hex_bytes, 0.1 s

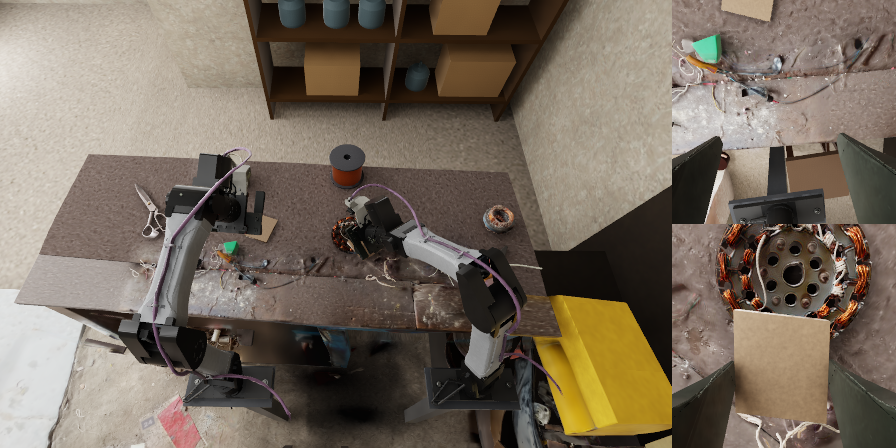R 72 920 520, -41 77 49, 77 0 64, 67. L -244 733 461, 9 87 49, 99 -3 -12, 87. Camera 995, -1 84 54, 100 2 0

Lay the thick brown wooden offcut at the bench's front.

7817CC79B87B7EC77B5BF8328818767F5819828000
